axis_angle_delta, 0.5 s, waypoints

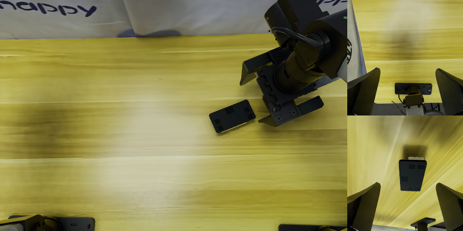R 301 -146 92, 4 0 -100, -92 -40 -3, 87. L 275 349 306, 48 0 -88, 0 -100 0, 87. Camera 138 16 605, 23 3 -97, 3 -100 -2

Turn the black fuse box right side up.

right position: -0.7 0.3 -1.1; rotation: 0.01 0.98 -0.22 2.3
